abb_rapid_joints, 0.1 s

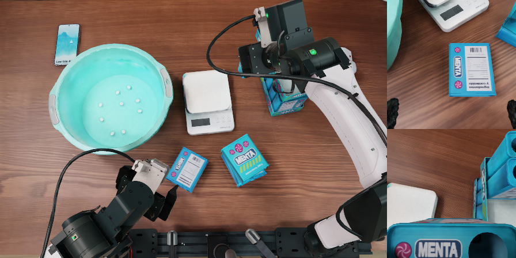R joints 21 97 91 -48 2 3, 419 -104 230, 55 16 -82, 28 -96 0, 80. L joints -51 23 25 -50 -14 -14, 145 138 138, 60 -37 -71, -52 -86 0, 88. Camera 25 43 903, 30 1 -95, -1 -100 -2
T_ROB_R: MoveAbsJ [20.8,97.0,90.5,-48.1,2.2,2.8], vmax, fine, tool0;
T_ROB_R: g_MoveTo 79.9;
T_ROB_L: MoveAbsJ [-51.3,23.1,25.1,-49.7,-13.9,-13.8], vmax, fine, tool0;
T_ROB_L: g_MoveTo 88.2;

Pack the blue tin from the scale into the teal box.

T_ROB_R: MoveAbsJ [14.0,92.9,93.9,-50.8,-3.0,-3.6], vmax, fine, tool0;
T_ROB_R: g_MoveTo 38.6;
T_ROB_L: MoveAbsJ [-56.1,28.8,21.7,-41.4,-18.3,-18.4], vmax, fine, tool0;
